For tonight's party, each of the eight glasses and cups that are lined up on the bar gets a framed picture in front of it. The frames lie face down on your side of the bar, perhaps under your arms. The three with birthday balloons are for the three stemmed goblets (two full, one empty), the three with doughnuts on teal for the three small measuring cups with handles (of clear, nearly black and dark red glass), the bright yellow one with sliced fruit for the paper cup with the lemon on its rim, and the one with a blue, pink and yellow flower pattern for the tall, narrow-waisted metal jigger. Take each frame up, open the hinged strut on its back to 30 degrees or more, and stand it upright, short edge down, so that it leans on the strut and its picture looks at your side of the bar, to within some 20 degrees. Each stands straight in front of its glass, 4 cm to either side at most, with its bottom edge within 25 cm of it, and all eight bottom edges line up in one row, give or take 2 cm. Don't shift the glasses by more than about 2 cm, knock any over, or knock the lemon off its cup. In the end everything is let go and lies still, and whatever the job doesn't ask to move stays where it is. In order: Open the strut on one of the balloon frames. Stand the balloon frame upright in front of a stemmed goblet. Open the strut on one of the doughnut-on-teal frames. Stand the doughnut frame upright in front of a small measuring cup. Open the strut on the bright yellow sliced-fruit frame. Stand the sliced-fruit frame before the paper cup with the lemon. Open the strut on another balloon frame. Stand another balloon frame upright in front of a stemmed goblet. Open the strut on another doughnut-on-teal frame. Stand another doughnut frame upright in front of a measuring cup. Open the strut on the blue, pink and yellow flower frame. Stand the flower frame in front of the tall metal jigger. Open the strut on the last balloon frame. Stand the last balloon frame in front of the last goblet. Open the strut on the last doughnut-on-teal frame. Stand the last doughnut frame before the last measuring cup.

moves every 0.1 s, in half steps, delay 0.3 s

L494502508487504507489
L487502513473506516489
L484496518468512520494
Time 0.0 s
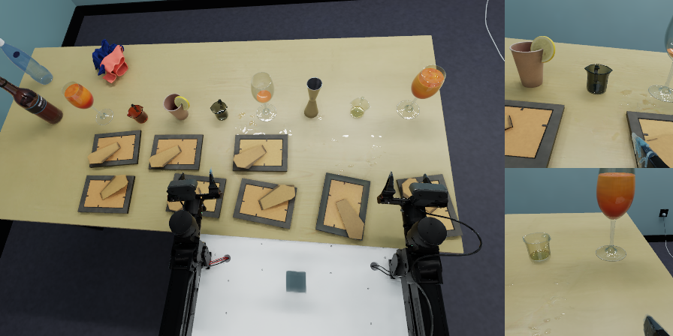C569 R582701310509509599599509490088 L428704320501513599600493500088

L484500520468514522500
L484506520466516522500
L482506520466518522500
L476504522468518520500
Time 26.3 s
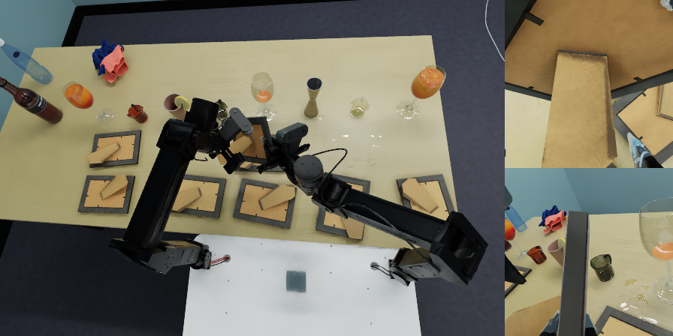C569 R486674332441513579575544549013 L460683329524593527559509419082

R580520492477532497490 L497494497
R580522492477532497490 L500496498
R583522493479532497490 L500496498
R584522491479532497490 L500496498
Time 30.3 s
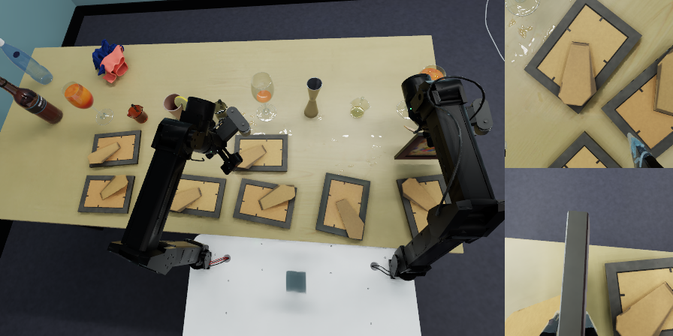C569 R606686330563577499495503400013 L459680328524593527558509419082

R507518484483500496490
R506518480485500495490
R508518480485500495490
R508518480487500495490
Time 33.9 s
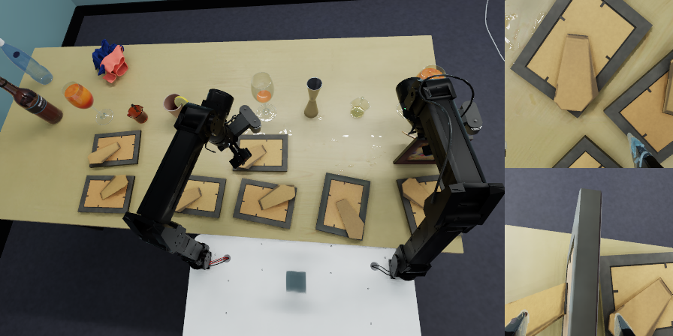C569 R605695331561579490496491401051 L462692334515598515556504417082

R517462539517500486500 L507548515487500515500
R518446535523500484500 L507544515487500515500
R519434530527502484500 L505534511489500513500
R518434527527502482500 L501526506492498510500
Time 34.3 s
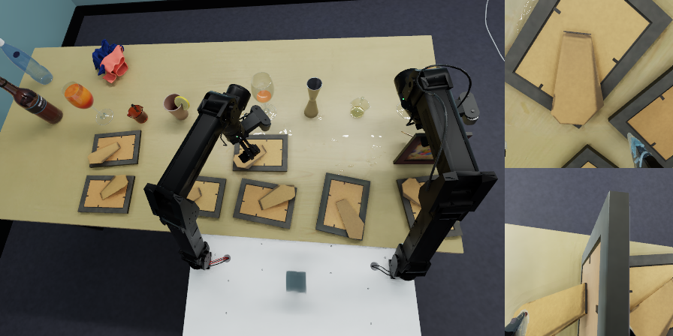C569 R605694337561579490496491401051 L465703339505600504556500417082

R519438522527502482500 L498520502494498508500
R518450516521502483500 L498512500495500505500
R518452516521504483500 L498510498495500505500
R517452519521504483500 L498508498
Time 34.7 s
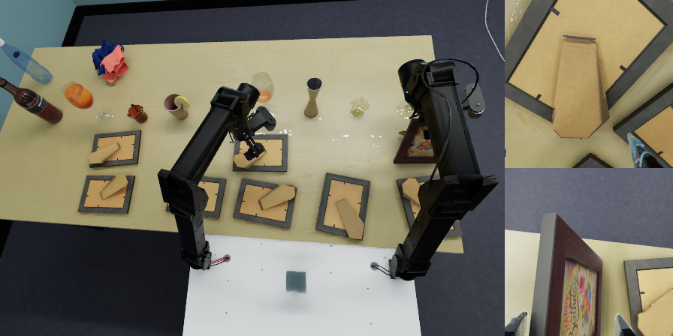C569 R606688340562579496496499400052 L466708341499600498555499417082

R517452519521502483500 L498508498
R518454516521502483500 L498508498
R518456516521504483500 L498506498
R517452519523504483500 L498508498
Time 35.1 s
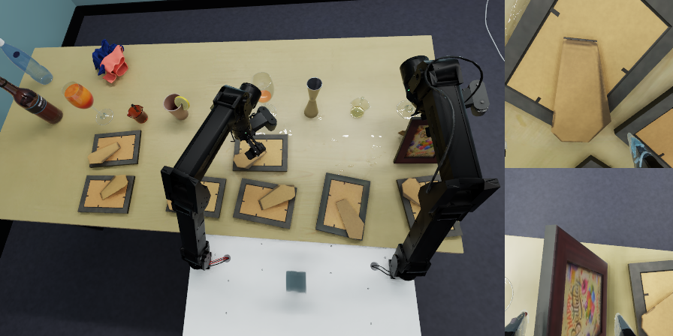C569 R606684341563578500496503400052 L467710342498600496556498417082

R517454519521504485500 L498508498497500505500
R516460515519502485500 L498506498
R517466512515502486500 L497506497
R517468512515504486500 L497504497
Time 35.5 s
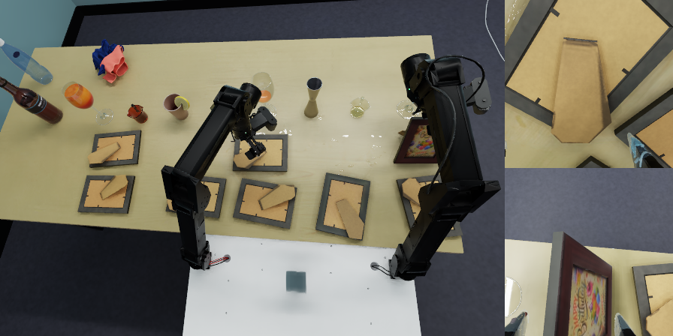C569 R606682342564577503496507400052 L467710342498600496556498417082

R517468512515504486500 L497504497
R517470512515504486500 L497504497
R517470512515504486500
R512476509512502489500
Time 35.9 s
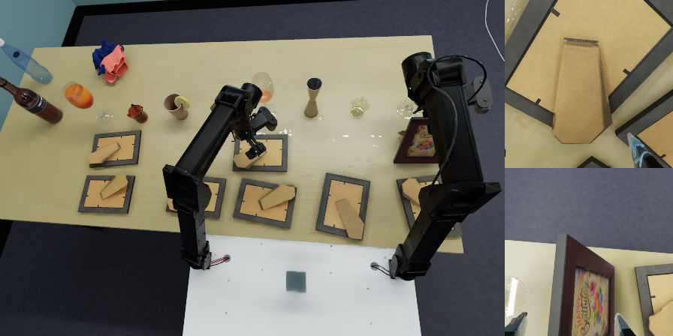C569 R606681342564577504496509400052 L467711342497600495555498417082

R508484506506502492500
R505492503
hold
hold
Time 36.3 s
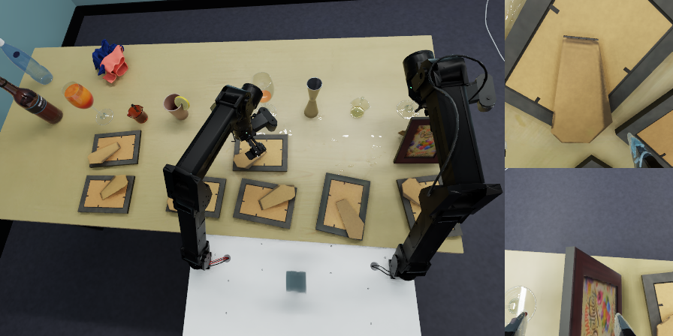C569 R608678343568573507495514401052 L466711342496600495556498417082

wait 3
L502526500498500502500
L504552499497498505500
L507560503497498507500
L505552505
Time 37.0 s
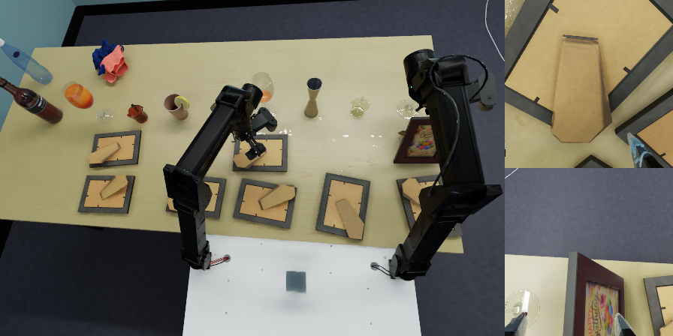C569 R608677343569572507495515401052 L466712342496600494556498417082

L503540505500498502500
L503522505
L503518505
L501518504
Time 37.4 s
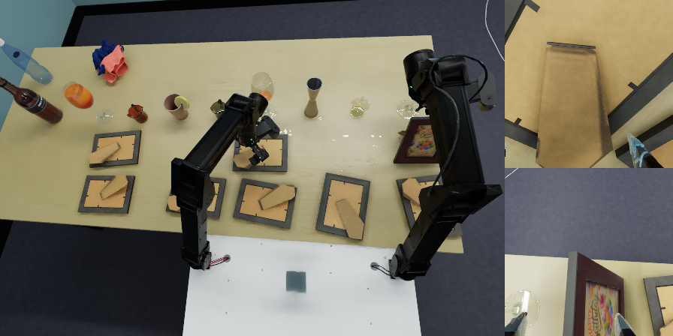C569 R608677343569572507495515401052 L467722341492599491556497417082

L501520504
L501518504
L501514504
L501514504502500502500
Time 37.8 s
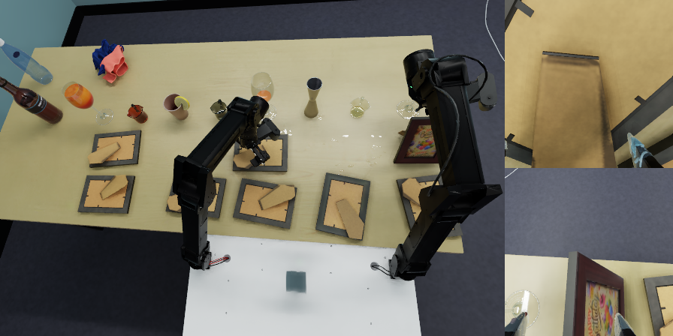C569 R608677343569572507495515401052 L467727341492599491557497418082

L501516504
L503512503
L501506504
L501504504
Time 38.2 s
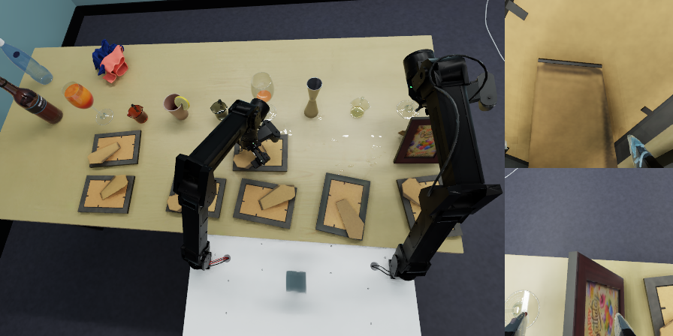C569 R608677343569572507495515401052 L467730341491599491557498418082

L501504504
L503502503
L503502503
L503502503
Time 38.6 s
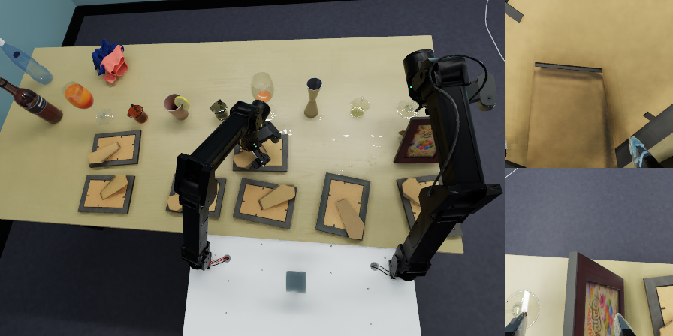C569 R608677343569572507495515401052 L467730341490599492557499418082

L503502503
L503502503
L503502503
L502502502
hold
L502502502
hold
R500500500500500500535 L502502502500500498460
R500500500500500500535 L502502502500500498460
R500500500500500500520 L503500495498502498460
L495500497498502502460
L495500497498502502460
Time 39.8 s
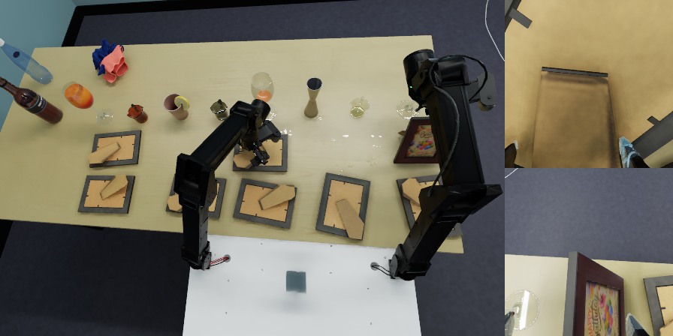C569 R608677343569572507495515401066 L467731342491599493557500418068

L495500497498500502460
L496498499
L496500499
L497500497
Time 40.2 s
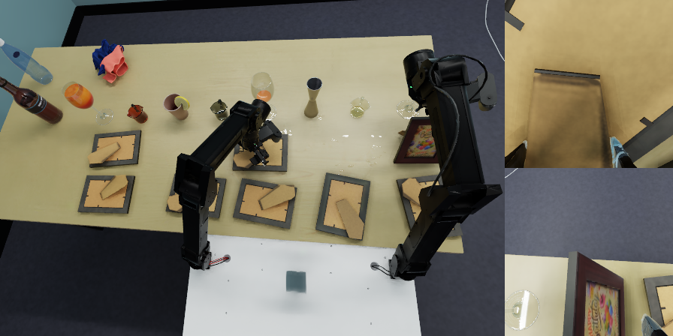C569 R608677343569572507495515401086 L468731341492599492557498418055

R478500493502486510500 L498500498
R456502486502474518500 L497500497
R437496484502466528500 L497476497
R435496484503464530500 L498452498
R432502483499464531500 L503438495500504498490
R430500481499464531500 L507434496505508495490
R428498482499464531500 L515432486508520488490
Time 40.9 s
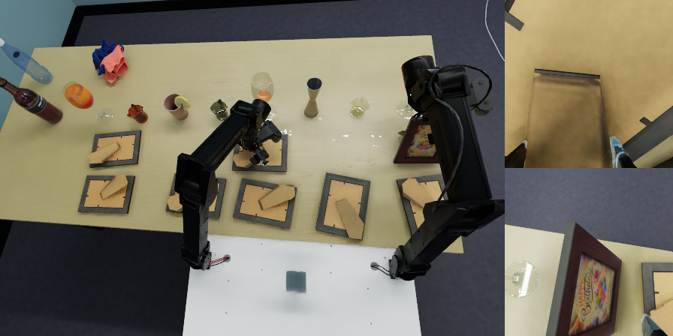C569 R602677341562577515506515401086 L468730341491599492557498418055

R428498480499464531500 L524428480508530482490
R428498480499464531500 L534438478509536475490
R428496480499464531500 L533452476509538475490
R428496480499464531500 L533460476509538475490
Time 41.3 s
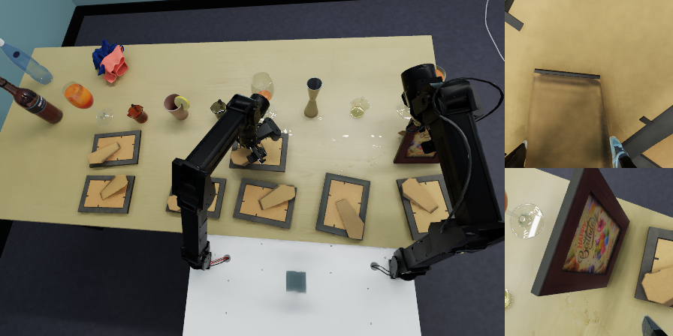C569 R589677336540588526526516405086 L468720339492599492549496413055

R427496478499464531500 L534462480511538475490
R427496476499462531500 L536462479512538473490
R425494476499462531500 L536464479512536471490
R425494478501462531500 L538464479512536471490
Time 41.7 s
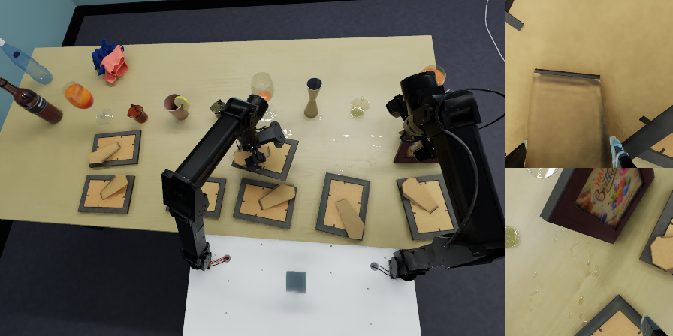C569 R577677331518594530542520412086 L472714334503600494527494404055

R425494476501464533500 L538466479512538471490
R427492476501464533500 L540466477512538471490
R425490476501462533500 L540464477512538471490
R425490476501462533500 L540464477511538469490
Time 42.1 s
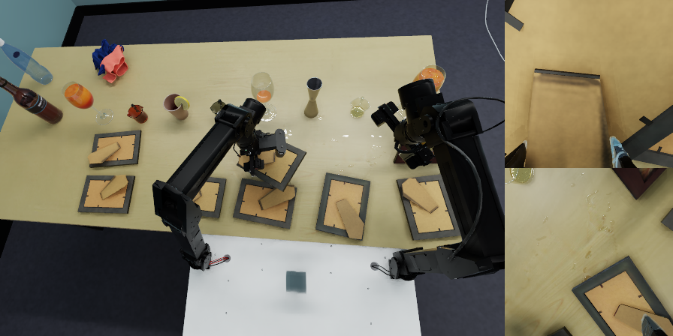C569 R566677327498595530555526420086 L476710330515599496506495400055

R427490476501462533500 L539464475511538469490
R426488474501464533500 L539464473511536469490
R426488474501464533500 L541464472511536469490
R426488474502462534500 L541464472511538467490
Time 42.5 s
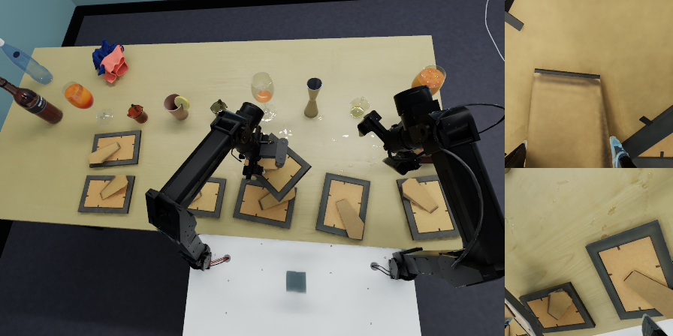C569 R554677322475593526565536433086 L481707325527596495482500402055

R426488474502462534500 L541462472511538467490
R426488472502462534500 L540462470511538467490
R426486472502462534500 L542462468511538467490
R424490472500464535500 L542462468511538467490
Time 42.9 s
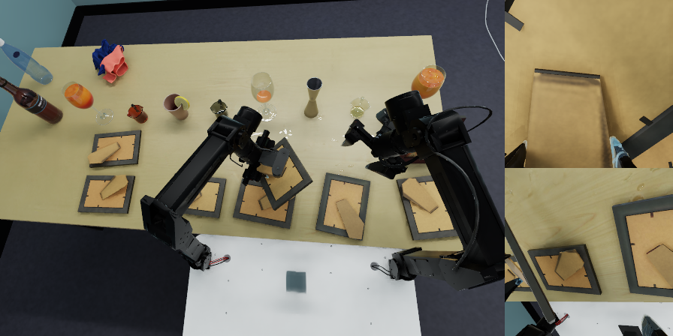C569 R541677316453587515571547448086 L486705320540591491458509410055

R422494473500464537500 L540460468510538465490
R425502476501472531500 L540460466510536465490
R430508481501478524500 L537460465510536465490
R453502490502488518500 L531464474508524472490
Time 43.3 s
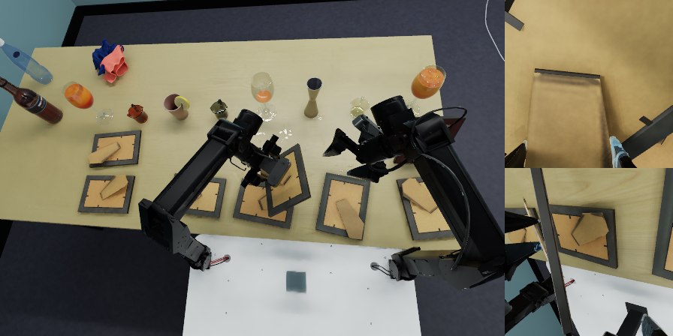C569 R528677311437578502571559463086 L491702315550585484440521423055

R462506496501494514500 L522470487504512481490
R463510498502498510500 L515474494501504487490
R467506497502498510500 L513474495499502488490
R471504500502498508500 L513474495499500488490
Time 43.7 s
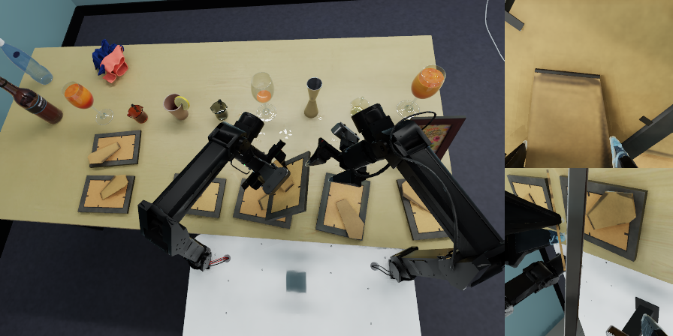C569 R519680308431572495570565470086 L494700310557580479431532435055

R475502499502498508500 L515474494499500488490
R477502499502498508500 L512478497500500490490
R482500500501498506500 L508486498
R482500500501498506500 L504494499
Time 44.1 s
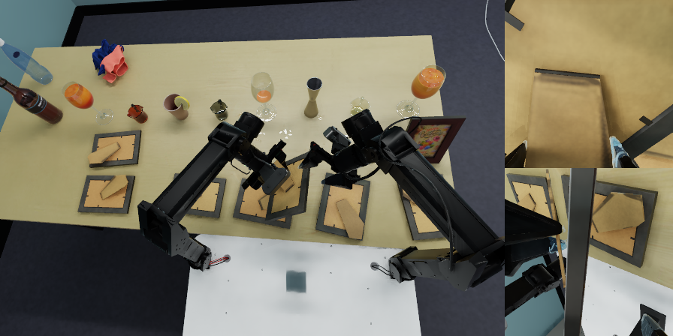C569 R514684307430571494569566471086 L495699310558579478430533436055

R481500498502498508500
R481502498500498508500
R482500500500498508500
R485494499501498506500
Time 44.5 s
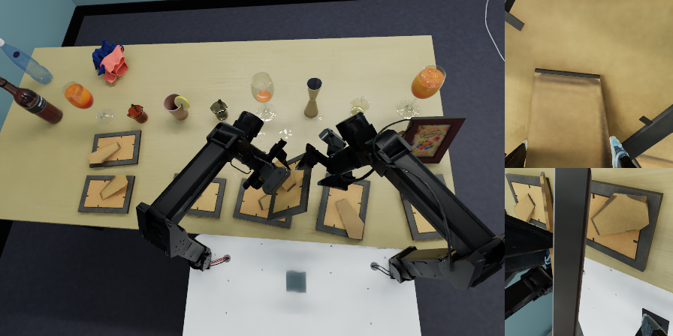C569 R511686307430571495569566471086 L496697310561576478432536436055

R489492498501498506500
R492490500501498506500
R492490500502496508500
R492488500502496508500
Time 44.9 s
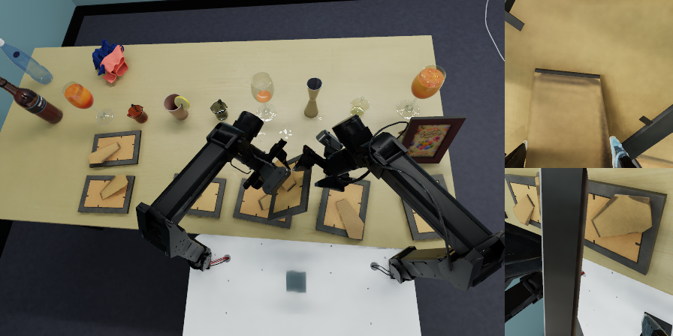C569 R510688307429571495569566471086 L496697310561576478432536436055

R492488500500496508500
R493490497499498506500
R496492499
R498494500
